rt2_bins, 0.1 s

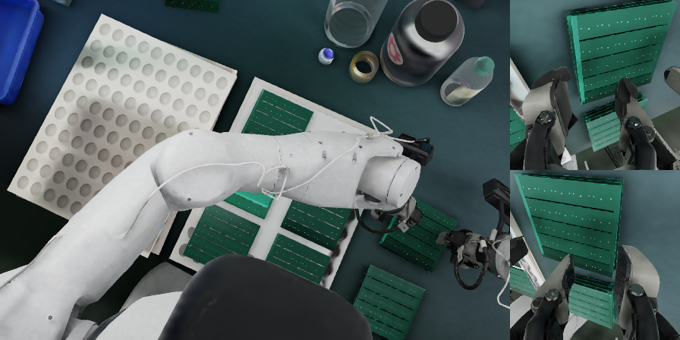R 371 -295 60, 4 37 -93, -9 -92 -37, 37. L 383 -191 61, -3 -37 -93, -9 -92 37, 38. Camera 181 18 1255, 14 6 -99, 41 -91 0

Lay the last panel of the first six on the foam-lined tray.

0 128 128 128 128 128 128 177 128 128 128 128 128 128 177
